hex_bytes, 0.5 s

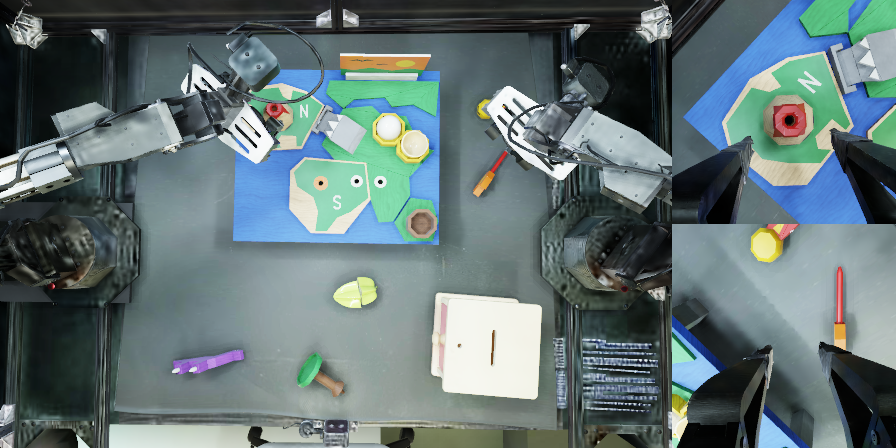R 250 736 176, -6 97 23, 74 20 -65, 31. L -127 695 212, 37 86 36, 70 -1 -71, 53. Camera 861, -2 100 5, 100 2 0

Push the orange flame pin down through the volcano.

7BE9358C96A77C3781762800800800800800800152
